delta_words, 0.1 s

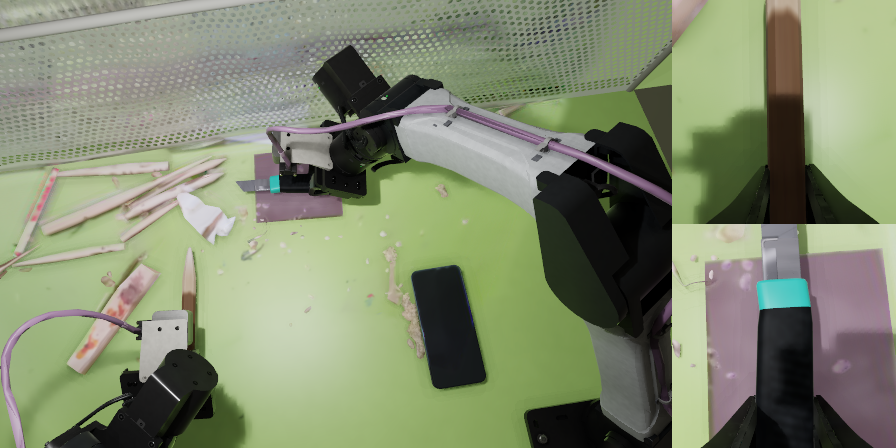R -30 676 278, -50 87 -4, -2 4 100, 26. L -200 673 21, -4 86 52, 100 1 6, 17. Camera 708, 0 95 30, 100 0 0

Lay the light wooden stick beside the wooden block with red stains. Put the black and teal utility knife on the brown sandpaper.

R left 2 down 11 away 2 tipaway 1 cw 1 tipright 1 close 26 L left 2 down 18 near 8 tipnear 2 cw 1 close 17
